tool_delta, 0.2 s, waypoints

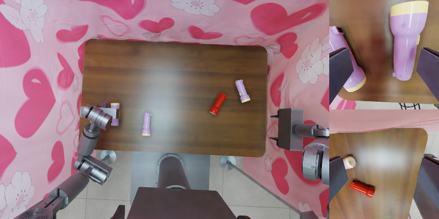R 472 863 -37, 2 100 1, -5 1 -100, 82. L -290 996 25, -5 100 -1, 100 5 -6, 75. Camera 1068, 0 100 5, 100 0 0

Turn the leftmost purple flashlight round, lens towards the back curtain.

R500500500500500500500 L493494502501499525499
